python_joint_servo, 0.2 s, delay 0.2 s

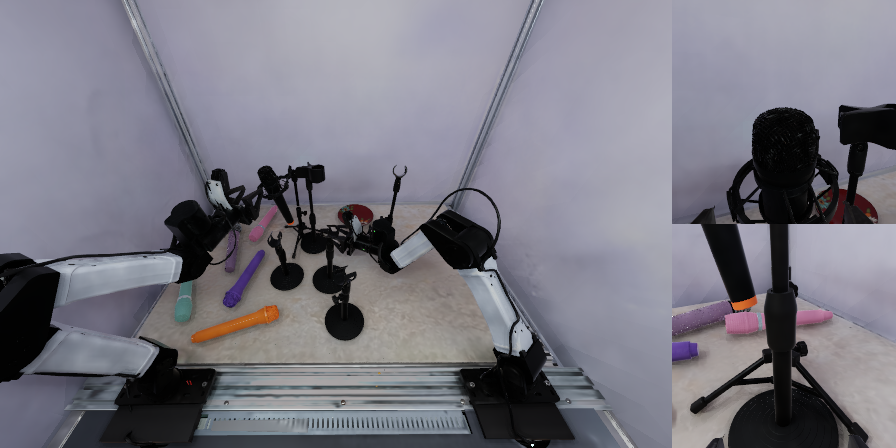R joints 35 137 72 61 -25 -2, 444 8 98, 49 87 -5, 87 -49 1, 57. L joints -22 74 34 51 1 -5, 382 241 315, 90 -39 19, -41 -91 8, 58. Camera -167 3 662, 76 0 -65, 0 -100 0
right.servo_j([0.604, 2.392, 1.265, 1.073, -0.442, -0.042])
right.gripper.move(0.057)
left.servo_j([-0.389, 1.288, 0.593, 0.895, 0.021, -0.095])
left.gripper.move(0.058)

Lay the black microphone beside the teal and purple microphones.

right.gripper.move(0.058)
left.servo_j([-0.390, 1.286, 0.593, 0.902, 0.019, -0.095])
left.gripper.move(0.060)
